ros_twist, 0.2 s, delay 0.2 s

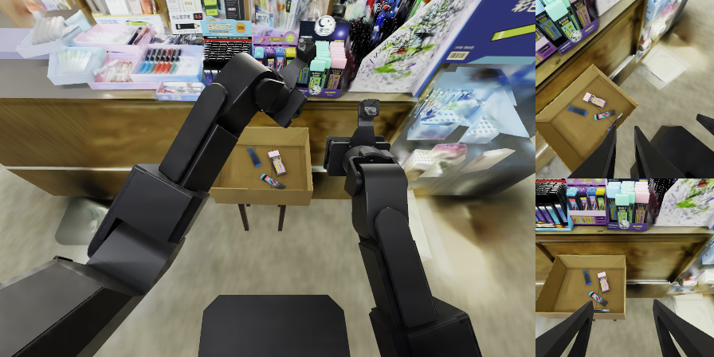R 537 -137 486, 86 0 -50, 0 -100 0, 58. L 600 -33 515, 42 -49 -76, -76 -65 0, 17. Base. Camera 218 25 882, 50 0 -86, 0 -100 0

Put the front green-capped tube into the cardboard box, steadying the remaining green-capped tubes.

right_twist: {linear: {x: 0.000, y: 0.000, z: 0.000}, angular: {x: 0.00, y: 0.00, z: 0.00}}
right_gripper: {position: 0.057}
left_twist: {linear: {x: 0.000, y: 0.000, z: 0.000}, angular: {x: 0.00, y: 0.00, z: 0.00}}
left_gripper: {position: 0.017}
cmd_vel: {linear: {x: 0.050, y: 0.002}, angular: {z: 0.00}}
